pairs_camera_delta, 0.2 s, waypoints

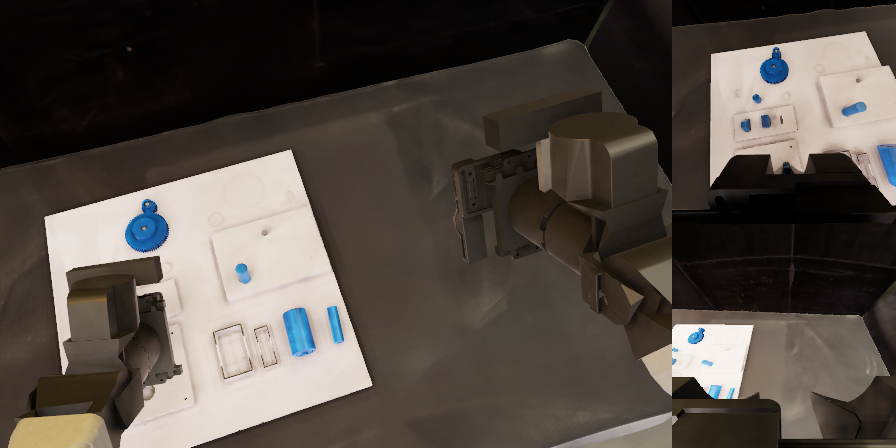R 168 -9 606, -24 -35 90, 95 -29 14, 74. L -225 167 722, -9 -13 99, 99 -14 8, 10. Camera 766, 0 -43 -90

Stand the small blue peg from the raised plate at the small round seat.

R: position x=+0 y=+0 z=+0 rotation rx=-0.1 ry=+0.0 rz=+0.0 | L: position x=+0 y=+10 z=+13 rotation rx=-3.1 ry=+0.1 rz=+0.0 grip=-10
